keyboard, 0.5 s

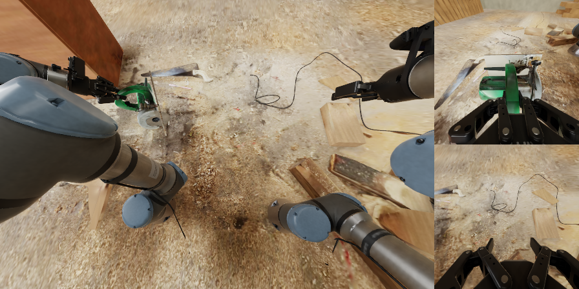R 392 349 283, 3 89 46, 100 0 -7, 87. L -445 494 435, 66 71 24, 34 0 -94, 31. Camera 765, -2 93 35, 100 2 0

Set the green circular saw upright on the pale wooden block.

L> d15 r4 w5 x30
